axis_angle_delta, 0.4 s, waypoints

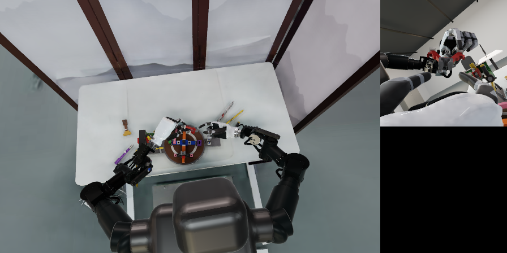R 426 -57 187, -15 90 42, 76 38 -52, 38, tips -32 126 185, -37 179 193, -34 130 137, -57 133 135, -75 133 133. L 441 30 208, 8 -89 -46, 64 -30 70, 15, tips 46 132 180, 53 164 188, 48 129 136, 70 130 131, 89 132 128. Camera 40 19 1244, 36 -2 -93, -8 -100 -2

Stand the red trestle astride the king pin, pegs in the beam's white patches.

right position: -0.1 0.5 0.2; rotation: 0.42 0.75 -0.50 3.5; gripper: 4.0; thumb: 0.0 0.1 0.0; index: 0.0 -0.1 0.0
left position: 0.1 0.1 0.1; rotation: 0.04 -1.00 -0.01 0.2; gripper: 0.0; thumb: 0.0 0.0 0.0; index: 0.0 0.0 0.0; ring: 0.0 0.0 0.0
